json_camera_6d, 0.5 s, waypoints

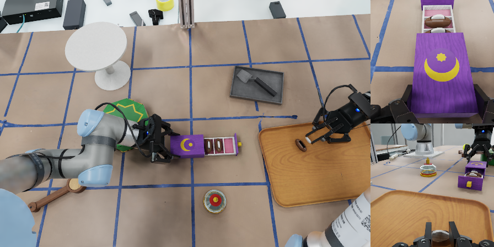R 413 46 775, -85 52 9, -46 -80 38, 23. L -26 77 808, 74 26 62, 2 91 -41, 71. Camera 796, -5 -41 -91
{"right": {"position": [0.413, 0.046, 0.775], "rotation": [-0.276, -0.283, -0.919, -0.456, -0.803, 0.384], "gripper": 0.023}, "left": {"position": [-0.026, 0.077, 0.808], "rotation": [0.668, -0.318, -0.672, 0.023, 0.912, -0.409], "gripper": 0.071}}

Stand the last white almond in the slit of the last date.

{"right": {"position": [0.393, 0.061, 0.780], "rotation": [-0.284, -0.285, -0.916, -0.456, -0.800, 0.390], "gripper": 0.022}, "left": {"position": [-0.027, 0.077, 0.809], "rotation": [0.667, -0.317, -0.674, 0.018, 0.912, -0.411], "gripper": 0.053}}
